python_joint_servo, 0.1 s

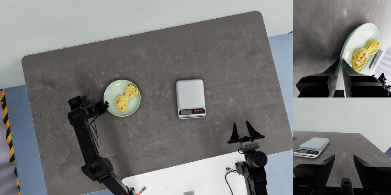R joints -3 0 0 -13 0 -2, 235 -321 99, 96 -7 -27, -6 -100 3, 57. L joints 15 136 114 -66 35 -1, 475 322 23, 13 -54 -83, 22 -80 56, 6. Camera 419 116 1171, 5 -1 -100, -23 -97 0
right.servo_j([-0.053, -0.007, 0.001, -0.229, -0.007, -0.032])
right.gripper.move(0.057)
left.servo_j([0.268, 2.371, 1.996, -1.155, 0.617, -0.015])
left.gripper.move(0.006)

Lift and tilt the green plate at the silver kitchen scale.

right.gripper.move(0.056)
left.servo_j([0.268, 2.376, 2.007, -1.162, 0.619, -0.014])
left.gripper.move(0.000)
